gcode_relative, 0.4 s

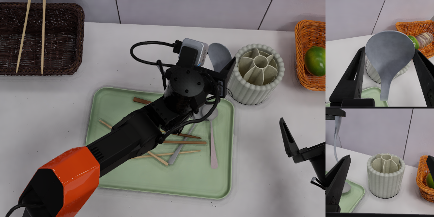R 313 -249 235, 92 38 7, 38 -93 2, 97. L 424 -74 254, 81 -52 -28, -43 -85 32, 59. Camera 71 27 925, 33 2 -94, 5 -100 0

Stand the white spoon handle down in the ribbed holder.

T2 G91 G1 X48.6 Y-56.1 Z21.1 A3.1 B-24.0 C0.1 S17.4
